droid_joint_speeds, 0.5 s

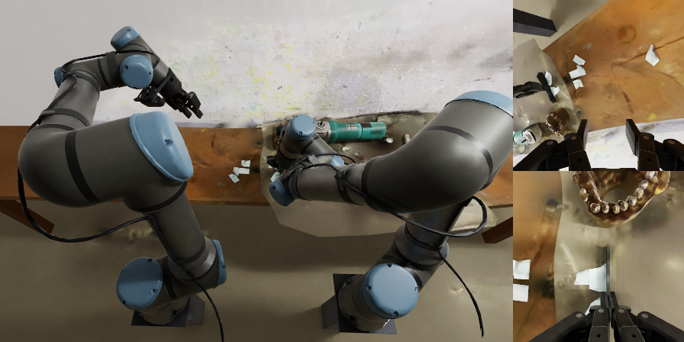R joints -47 -105 -129 -25 90 43, 451 -59 21, 17 12 -98, 1 -99 -12, 5. L joints -70 -100 -97 -84 66 -135, 550 247 204, -6 -42 -90, 38 83 -41, 51. Camera -134 1 953, 52 3 -85, 3 -100 -1

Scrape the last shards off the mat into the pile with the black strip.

[0.09, -0.05, 0.08, -0.03, -0.02, 0.10, 0.77, 0.00, 0.00, 0.00, 0.00, 0.00, 0.00, 0.42]
